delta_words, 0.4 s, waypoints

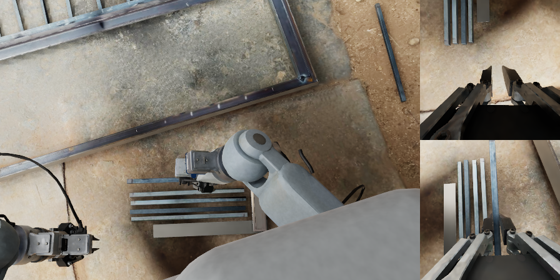R -52 1103 164, -41 91 -1, -3 0 100, 11. L -270 1102 8, 42 91 1, 3 0 -100, 18. Camera 1181, 0 97 23, 100 0 0

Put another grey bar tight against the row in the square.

R left 3 near 1 tipaway 0 close 11 L right 1 tipaway 0 close 1
